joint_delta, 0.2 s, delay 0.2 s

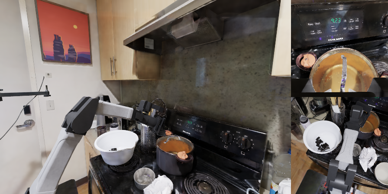R joints -1 121 100 -9 20 10, 589 -58 208, 81 -35 -46, -38 -92 2, 34. Camera 29 -444 530, 72 68 -14, 68 -73 -1

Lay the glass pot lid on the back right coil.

R490519532491517517499
